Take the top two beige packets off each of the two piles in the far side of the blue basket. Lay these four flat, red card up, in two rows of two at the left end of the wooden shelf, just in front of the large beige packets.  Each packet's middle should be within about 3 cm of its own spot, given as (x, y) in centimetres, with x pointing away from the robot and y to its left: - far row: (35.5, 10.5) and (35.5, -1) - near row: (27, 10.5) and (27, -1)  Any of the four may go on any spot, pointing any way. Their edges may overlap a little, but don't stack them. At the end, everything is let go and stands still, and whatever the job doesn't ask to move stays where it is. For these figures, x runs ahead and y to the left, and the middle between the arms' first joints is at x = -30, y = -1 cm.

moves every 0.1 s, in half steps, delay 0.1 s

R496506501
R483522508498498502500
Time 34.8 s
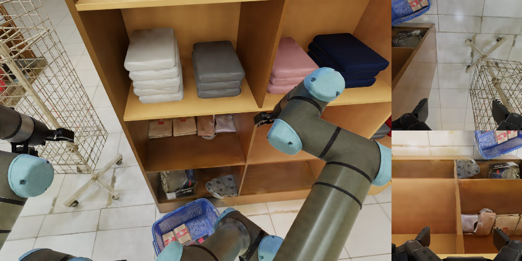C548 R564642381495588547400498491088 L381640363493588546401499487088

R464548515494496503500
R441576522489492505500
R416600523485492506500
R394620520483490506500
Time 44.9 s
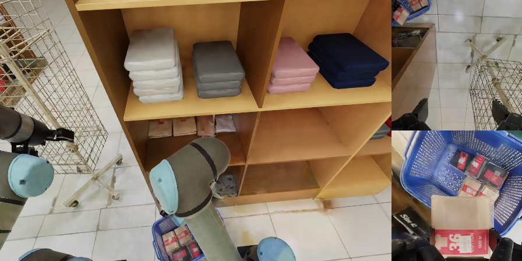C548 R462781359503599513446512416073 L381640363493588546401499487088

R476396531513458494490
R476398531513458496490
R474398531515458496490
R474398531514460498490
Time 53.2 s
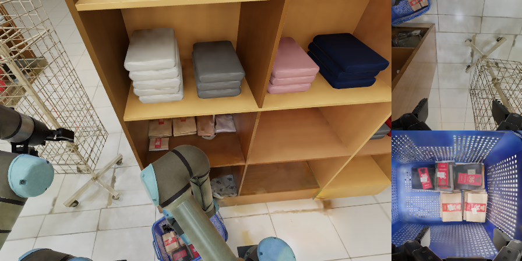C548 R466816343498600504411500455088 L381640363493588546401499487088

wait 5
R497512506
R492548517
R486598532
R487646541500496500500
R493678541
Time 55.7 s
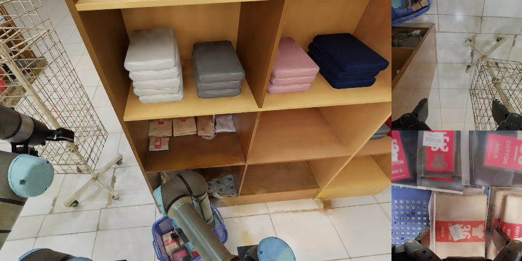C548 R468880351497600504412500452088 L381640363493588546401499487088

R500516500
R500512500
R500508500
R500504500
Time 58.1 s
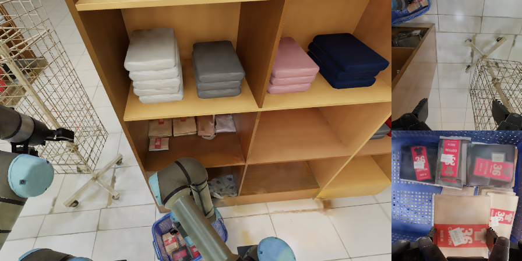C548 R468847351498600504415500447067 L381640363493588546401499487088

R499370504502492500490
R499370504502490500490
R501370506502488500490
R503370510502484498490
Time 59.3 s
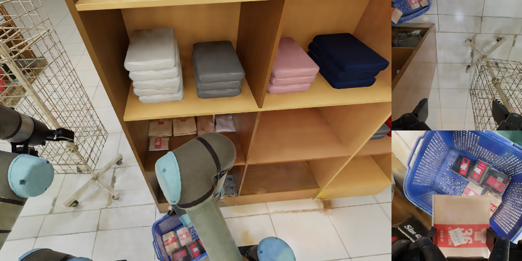C548 R472782359502599512446511417067 L381640363493588546401499487088

R519392539513458494490
R519394537513458496490
R519394537513458496490
R519394537514458498490
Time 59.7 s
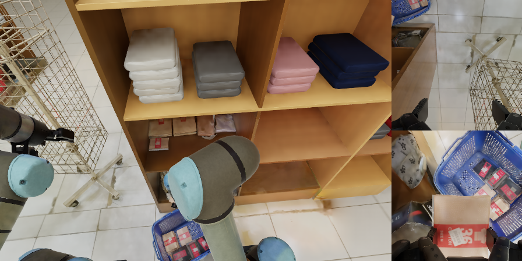C548 R476761367500598520473520406067 L381640363493588546401499487088

R517394537514460498490
R519396537514460498490
R518400535512462500490
R515422526510470499490
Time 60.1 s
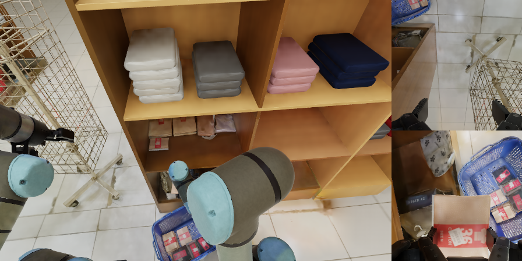C548 R479744373496596528495527404067 L381640363493588546401499487088

R512442520508478501490
R505472511504488501490
R503488504
R500500500
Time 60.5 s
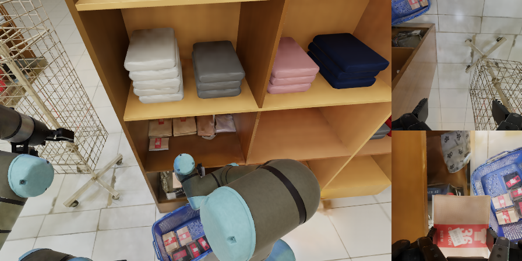C548 R480735376492595531507531405067 L381640363493588546401499487088

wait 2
R496498512
R489496541
R477496582498500500490
R468498621
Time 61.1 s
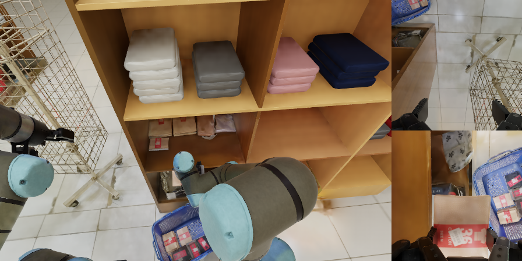C548 R479735380492595531507531405067 L381640363493588546401499487088

R464500649496500499490
R466506667494500499490
R471510674494500499490
R476514670
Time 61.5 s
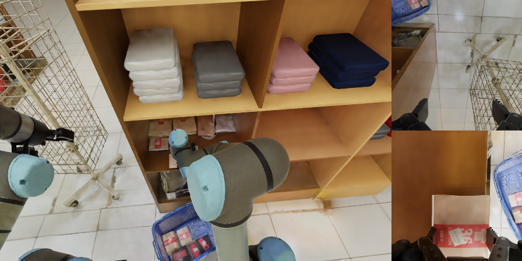C548 R472735411492596528508528404067 L381640363493588546401499487088

R483516657496500499490
R490518634
R496516604
R500512564
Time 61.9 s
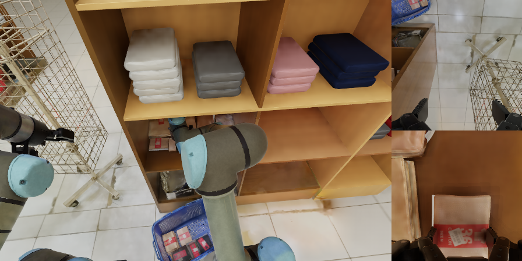C548 R470738437492596526508527404067 L381640363493588546401499487088

R500506530
R501504506
hold
hold
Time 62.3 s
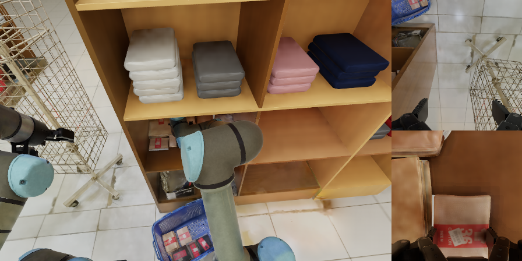C548 R470739440492596526508527404067 L381640363493588546401499487088

hold
R500500500498500500521
R500500500498500500521
R500498500498500500521
R500496500500500500513
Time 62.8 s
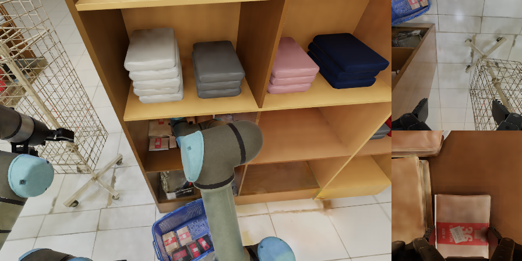C548 R470739440493597525508526404081 L381640363493588546401499487088

hold
hold
hold
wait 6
R499500490
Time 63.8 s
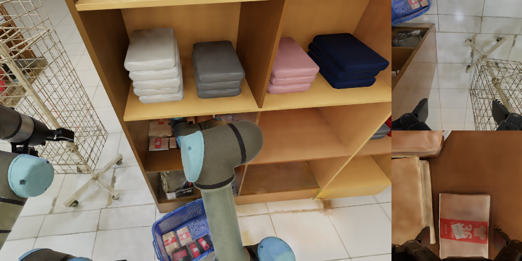C548 R470738440493597525508526404088 L381640363493588546401499487088

R498496457500504500500
R494494410498510500500
R496492364498516500500
R500492331498520500500
R511494308500522500500
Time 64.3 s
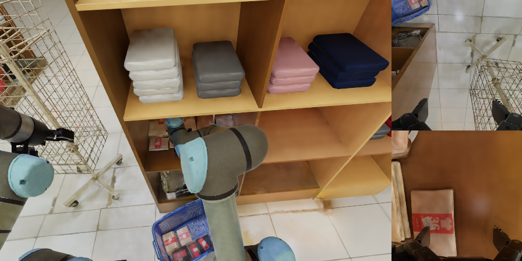C548 R469737419495597525500525403088 L381640363493588546401499487088

R523498297500524500500
R535504299500524498500
R543506314500522498500
R544510338502518500500
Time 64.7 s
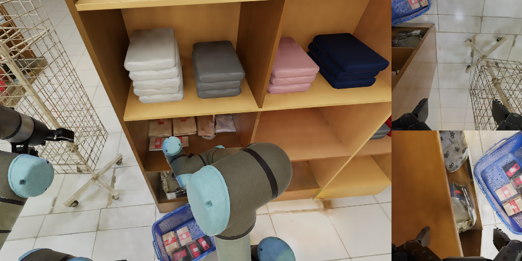C548 R474737383499597525485525404088 L381640363493588546401499487088

R539510374502514500500
R527508421502510500500
R513504465
R505502491
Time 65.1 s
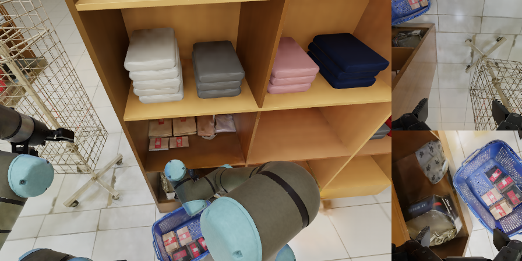C548 R480738366500596526479526406088 L381640363493588546401499487088

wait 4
R498506500
R490518501498506502500
R478540499495514505500
R468560498493522507500
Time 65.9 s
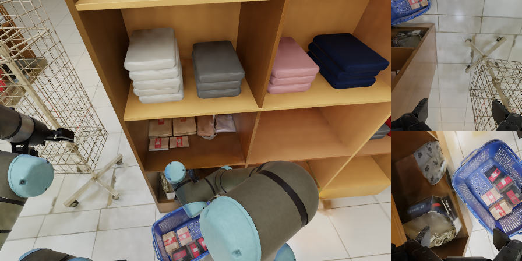C548 R478741366500597525475525406088 L381640363493588546401499487088

R458582495493528509500
R453600490490534511500
R450616483490538511500
R453628474489542511500
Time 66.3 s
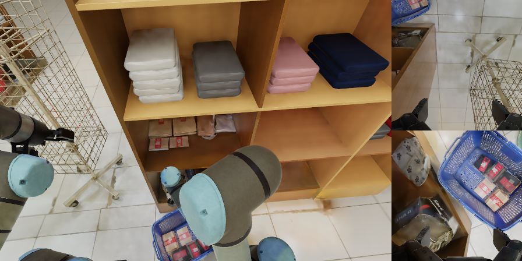C548 R471757364499598520455518412088 L381640363493588546401499487088

R456640466489544511500
R462646455487546510500
R467648447487546508500
R476646440487544506500
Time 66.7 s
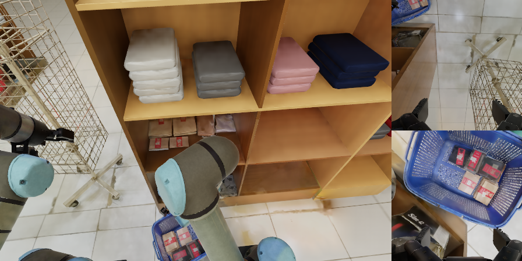C548 R464780358497599515434509425088 L381640363493588546401499487088

R484640437487542504500
R493630434490538503500
R498612437490534503500
R503594444492528501500
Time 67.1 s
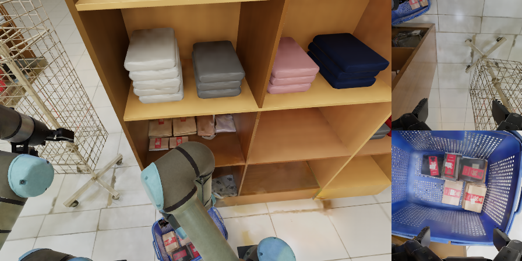C548 R461804347498600508417503445088 L381640363493588546401499487088

R504570458494522501500
R504544472496514499500
R502520488498506502500
R501506496
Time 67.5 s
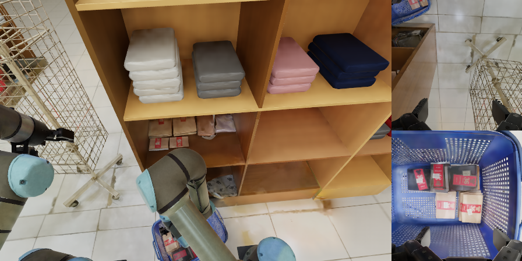C548 R462816340498600505410500456088 L381640363493588546401499487088

hold
R502502498
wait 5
R496516503
R484556514
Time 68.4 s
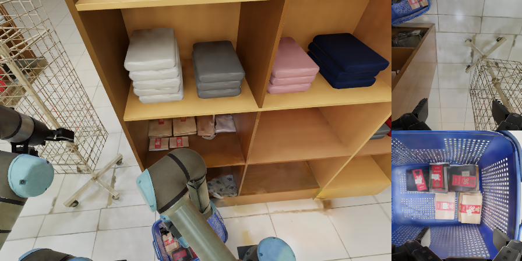C548 R462816340497600504410500456088 L381640363493588546401499487088

R468612526500504500500
R462664531
R467698524500506500500
R478710513500506500500
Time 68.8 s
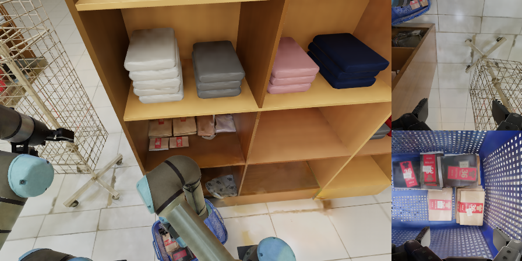C548 R456842345498600504409500458088 L381640363493588546401499487088

R492698499502506500500
R501664492
R506608489502502500500
R503548496
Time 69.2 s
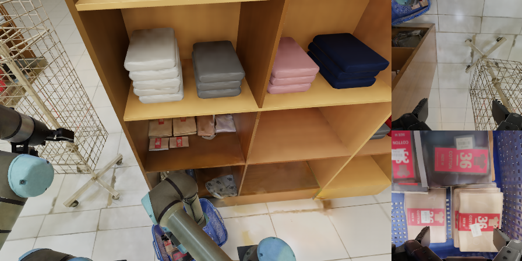C548 R456871344498600505408500460088 L381640363493588546401499487088

R500510500
hold
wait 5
R498510500
R496520499
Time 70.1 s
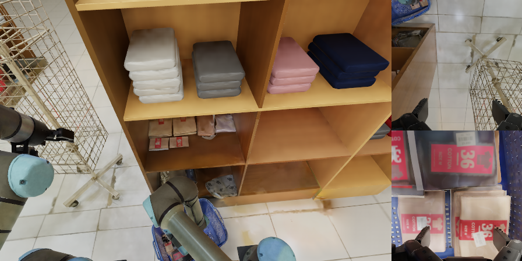C548 R456875344498600505408500460088 L381640363493588546401499487088

R499528496
R503528494
R507522495
R508514497
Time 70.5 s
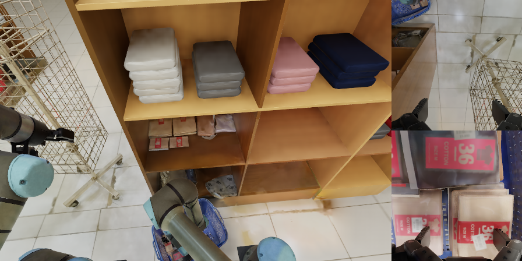C548 R455879344497600505408500461088 L381640363493588546401499487088

R518508502
R524504505
R531504506
R530504504
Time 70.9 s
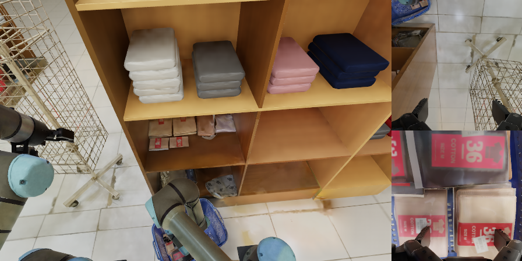C548 R458880345497600506408500461088 L381640363493588546401499487088

R531504506
R529504506
R522504501
R512498498
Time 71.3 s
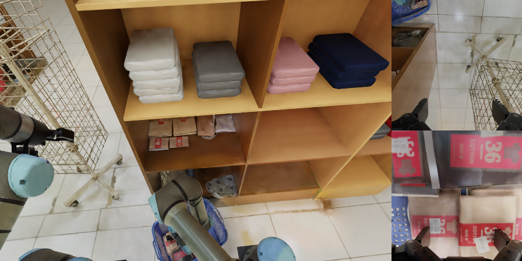C548 R463880347497600506408500461088 L381640363493588546401499487088

R507492495
R495486491498498498500
R481482491498494500500
R472480486
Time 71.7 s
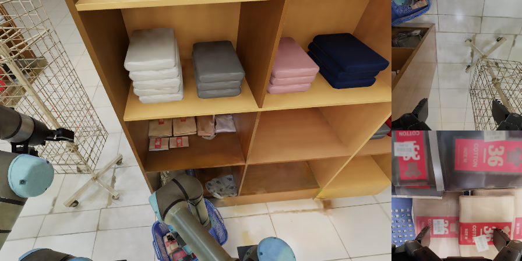C548 R462878346498600505409500459088 L381640363493588546401499487088

R470478486
R470480484
R474482486
R485490490
